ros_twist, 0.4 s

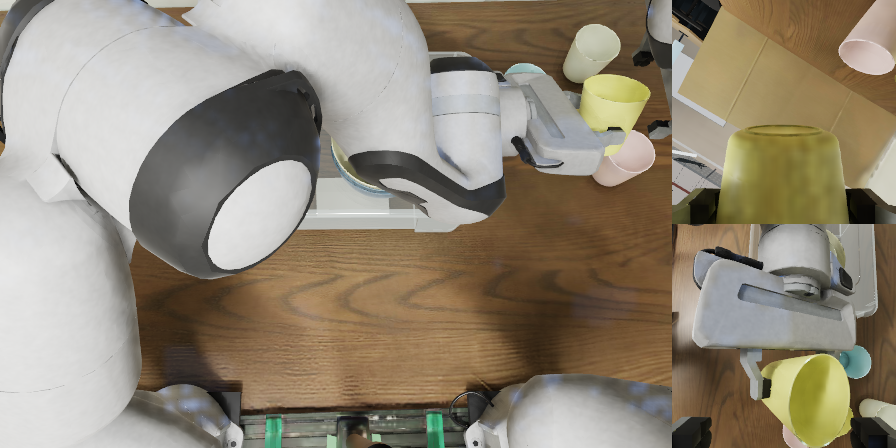R 371 -323 345, 4 13 -99, 100 4 4, 77. L 388 -310 253, 4 -100 0, 85 3 -52, 68. Camera 30 38 891, 32 -1 -95, 0 -100 1

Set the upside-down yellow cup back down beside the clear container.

right_twist: {linear: {x: 0.027, y: 0.013, z: 0.005}, angular: {x: -0.23, y: 0.07, z: -0.02}}
right_gripper: {position: 0.078}
left_twist: {linear: {x: 0.001, y: 0.000, z: 0.001}, angular: {x: -0.07, y: 1.95, z: 0.01}}
left_gripper: {position: 0.064}
